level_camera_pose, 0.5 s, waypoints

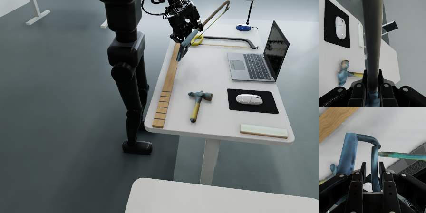R 120 520 1121, 39 92 -5, 67 -25 70, 27. L 184 444 1136, 37 32 -87, -16 -90 -40, 16. Camera 703, -1 63 78, 100 2 0
R530630530539592495567475570027 L546611534537532413484410460016

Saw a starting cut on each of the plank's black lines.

R533635530540591495567475570017 L546611534537532413484410460000
